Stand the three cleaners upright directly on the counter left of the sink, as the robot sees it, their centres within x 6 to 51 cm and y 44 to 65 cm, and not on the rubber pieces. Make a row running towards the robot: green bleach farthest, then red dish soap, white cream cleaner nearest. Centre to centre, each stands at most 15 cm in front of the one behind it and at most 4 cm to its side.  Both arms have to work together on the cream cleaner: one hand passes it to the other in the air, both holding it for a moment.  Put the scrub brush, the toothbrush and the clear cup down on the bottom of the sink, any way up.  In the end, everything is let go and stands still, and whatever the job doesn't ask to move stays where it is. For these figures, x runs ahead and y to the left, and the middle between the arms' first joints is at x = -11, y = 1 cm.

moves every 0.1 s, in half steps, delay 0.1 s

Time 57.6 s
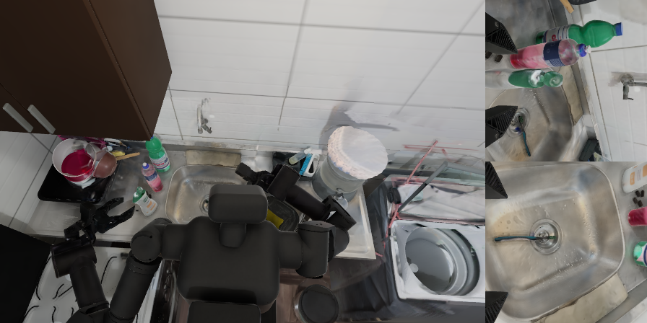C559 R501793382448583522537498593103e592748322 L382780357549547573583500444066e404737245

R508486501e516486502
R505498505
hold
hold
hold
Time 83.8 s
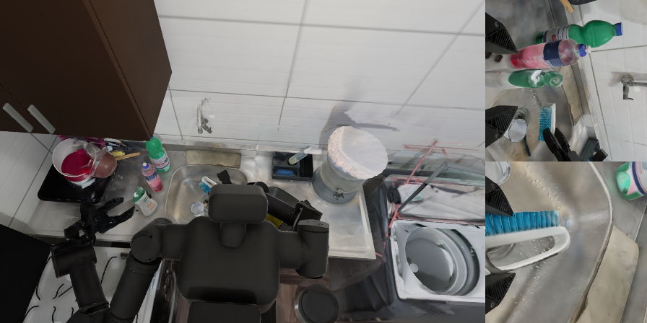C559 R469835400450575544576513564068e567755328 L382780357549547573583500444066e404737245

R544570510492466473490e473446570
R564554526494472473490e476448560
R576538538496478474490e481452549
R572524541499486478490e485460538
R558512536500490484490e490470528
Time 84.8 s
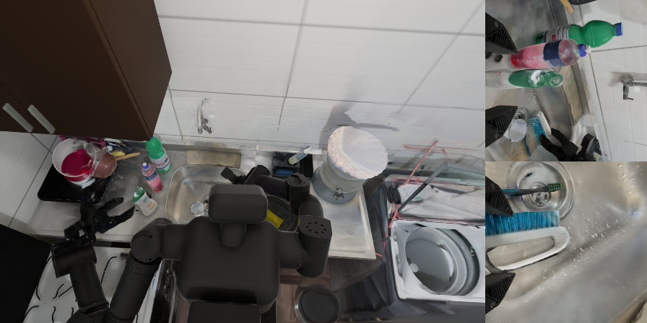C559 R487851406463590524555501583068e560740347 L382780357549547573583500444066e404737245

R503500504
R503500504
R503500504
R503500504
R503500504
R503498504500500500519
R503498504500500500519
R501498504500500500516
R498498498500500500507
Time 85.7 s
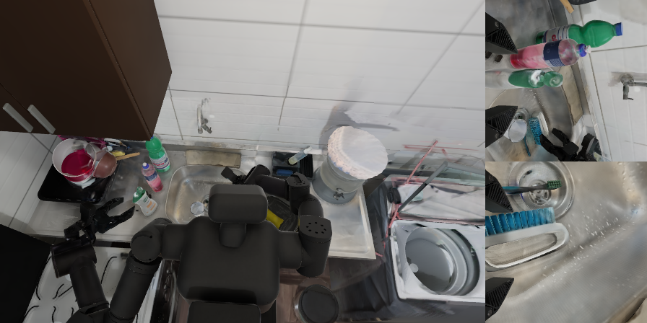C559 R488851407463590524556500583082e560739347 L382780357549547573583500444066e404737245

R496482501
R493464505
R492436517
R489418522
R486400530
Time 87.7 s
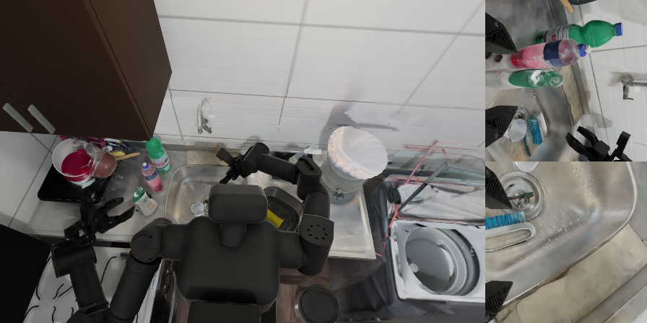C559 R484819414464590525555499583086e566725355 L382780357549547573583500444066e404737245

hold
hold
hold
hold
hold
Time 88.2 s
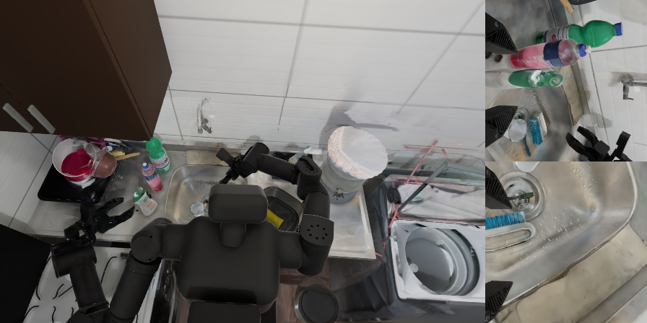C559 R484819414464590525555499583086e566725355 L382780357549547573583500444066e404737245

done
